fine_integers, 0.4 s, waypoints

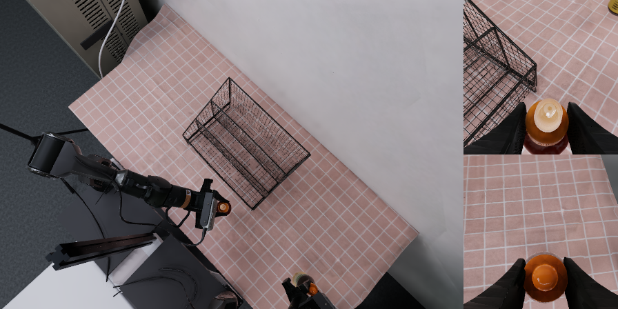R 222 -409 215, 60 -11 -79, -13 -99 3, 30. L 208 -78 187, 43 -63 -65, -82 -57 1, 31. Camera 195 -129 1066, 16 16 -97, 70 -71 0
22150,-40905,21458,29014,-1791,9792,2957,20783,-7830,18653,22513,-11724,10372,3123

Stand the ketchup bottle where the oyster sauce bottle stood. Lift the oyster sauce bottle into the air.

21299,-41466,21258,29436,-1986,9842,1601,20745,-14901,18653,23008,-11355,10401,1685
